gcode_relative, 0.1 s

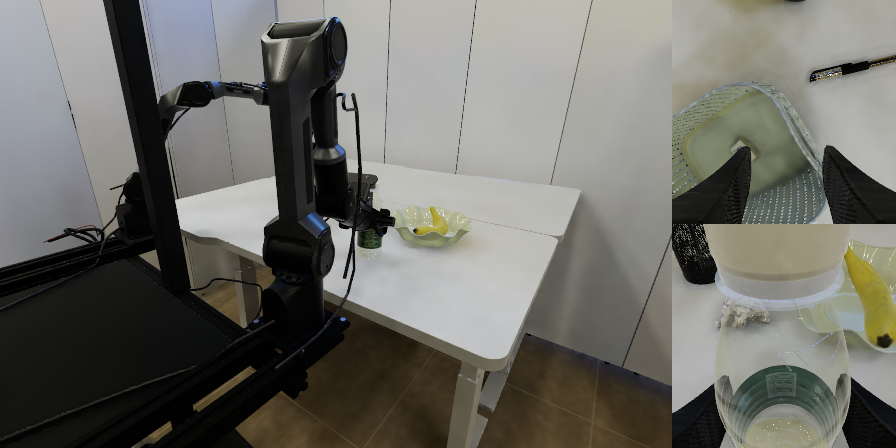R 305 -221 91, 85 23 -47, 27 -96 1, 61. L 446 133 149, 23 -4 -97, -87 -47 -19, 43. Camera -314 -659 376, 70 62 -36, 66 -75 -1

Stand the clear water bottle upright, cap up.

T1 G91 G1 X-0.1 Y-0.4 Z-6.0 A-0.1 B0.0 C0.3 S19.9
T2 G91 G1 X-7.5 Y-15.2 Z-4.6 A2.4 B0.1 C-8.1 S42.8
